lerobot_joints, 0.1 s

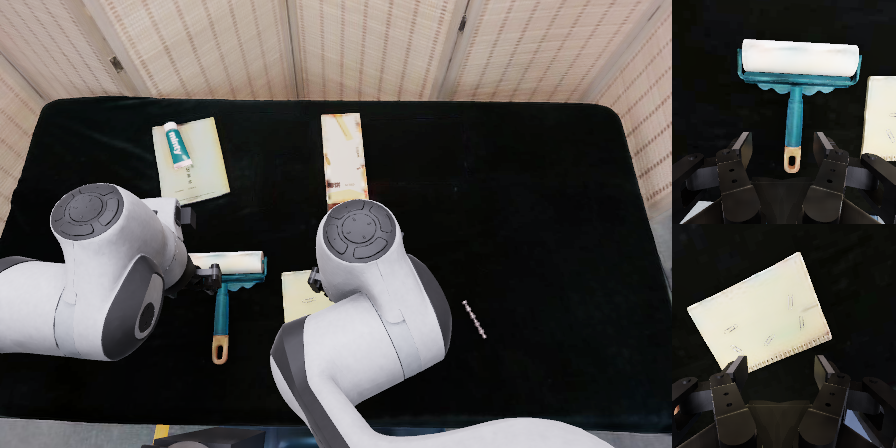R joints 12 -19 27 -158 12 141 -2, 307 -22 166, 2 -1 -100, -25 -97 1, 59. L joints -3 -28 4 -170 3 143 -56, 313 252 149, 0 0 -100, 15 -99 0, 55. Camera 152 -9 867, 38 3 -92, 7 -100 -1
{"right_j1.pos": 11.5, "right_j2.pos": -18.8, "right_j3.pos": 27.0, "right_j4.pos": -157.8, "right_j5.pos": 11.5, "right_j6.pos": 140.7, "right_j7.pos": -1.9, "right_grip.pos": 70, "left_j1.pos": -3.2, "left_j2.pos": -28.2, "left_j3.pos": 3.8, "left_j4.pos": -170.5, "left_j5.pos": 3.2, "left_j6.pos": 142.7, "left_j7.pos": -55.6, "left_grip.pos": 65}

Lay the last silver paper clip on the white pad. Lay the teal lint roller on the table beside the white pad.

{"right_j1.pos": 13.3, "right_j2.pos": -21.5, "right_j3.pos": 26.2, "right_j4.pos": -159.3, "right_j5.pos": 14.2, "right_j6.pos": 138.8, "right_j7.pos": -3.6, "right_grip.pos": 70, "left_j1.pos": -2.8, "left_j2.pos": -29.8, "left_j3.pos": 4.7, "left_j4.pos": -170.6, "left_j5.pos": 3.8, "left_j6.pos": 140.4, "left_j7.pos": -53.5, "left_grip.pos": 65}
